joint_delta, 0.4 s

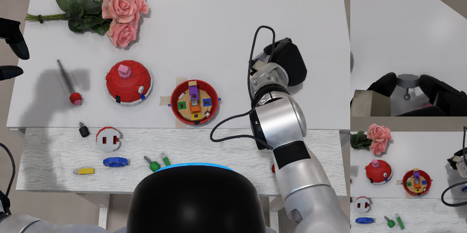R joints -87 -4 6 118 -4 9 -40, 427 -146 61, 53 41 -74, 67 -73 8, 30, tips -10 58 127, -14 96 124, -48 36 55. L joints -37 70 18 20 -5 -15 -55, 301 274 308, -4 -61 -79, 89 -38 24, 13, tips 16 75 122, 16 94 127, 51 47 52. Camera -1 2 845, 35 5 -93, -1 -100 -6

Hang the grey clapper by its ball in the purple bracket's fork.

R531451590375391497492470i500500500 L500500500500500500500502t500500500i500499500
